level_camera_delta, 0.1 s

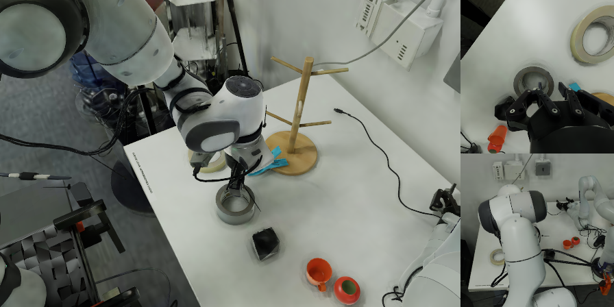R 22 815 538, -1 100 -1, 21 1 98, 47. Camera 865, 0 78 62, 100 0 0

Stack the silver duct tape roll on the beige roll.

R502510502500501500499
